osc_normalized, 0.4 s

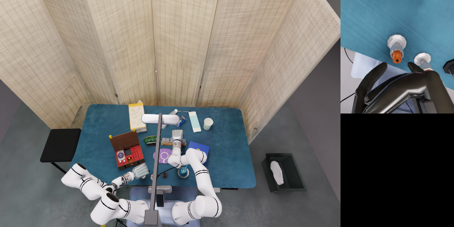R 532 -96 83, 12 33 -94, 99 0 13, 1, tips -18 106 102, -40 111 133, -43 79 93, -54 79 74, -68 84 61. L 266 140 76, -14 -8 -99, 45 -89 1, 31, tips 31 94 119, 53 122 135, 49 78 87, 63 78 74, 72 83 55. Camera -123 -33 1402, 56 -2 -83, 0 -100 2

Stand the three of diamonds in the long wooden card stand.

[0.014, 0.002, -0.065, 0.000, 0.000, 0.000, 1.00, 0.000, 0.000, 0.000, 0.000, 0.000, 0.000, 0.000, 0.000, 0.000, 0.000, 0.000, 0.000, 0.000, 0.000, 0.000, 0.000, 0.000, 0.000, 0.000, 0.000, 0.000, 0.24, 0.000, 0.000, 0.000, 0.000, 0.000, 0.000, 0.000, 0.000, 0.000, 0.000, 0.000, 0.000, 0.000, 0.000, 0.000]
